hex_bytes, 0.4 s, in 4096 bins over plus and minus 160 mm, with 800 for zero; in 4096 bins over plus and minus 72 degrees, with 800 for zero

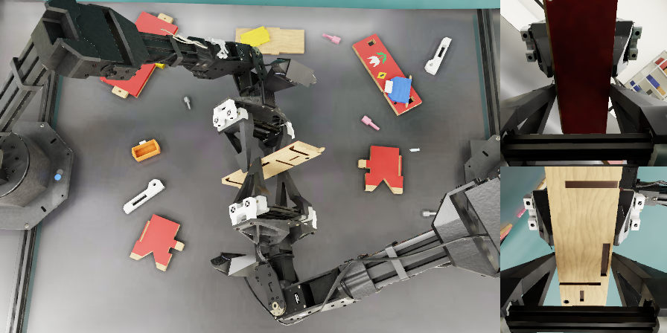R 21 688 166, -12 14 98, -70 -72 2, 53. L 6 704 181, 10 -12 -99, -70 -71 2, 53. Camera 812, -1 97 25, 100 1 0

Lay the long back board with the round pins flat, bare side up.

800800800800800800CB1800800800800800800000
